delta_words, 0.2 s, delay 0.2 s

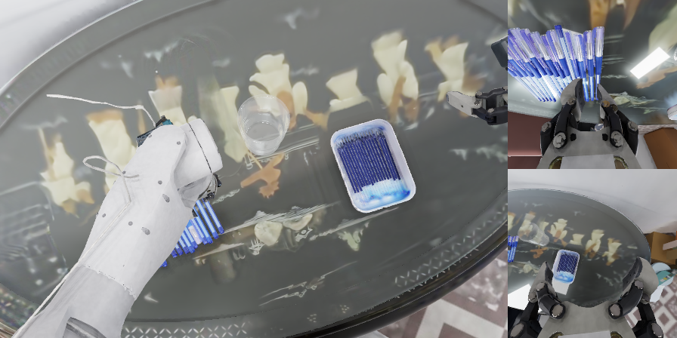R 328 757 366, -39 57 73, 88 -2 48, 126. L -100 998 240, 0 100 0, 88 0 47, 21. Camera 1029, 0 96 28, 100 0 0

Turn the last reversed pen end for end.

L left 7 down 1 near 2 tipaway 0 close 12
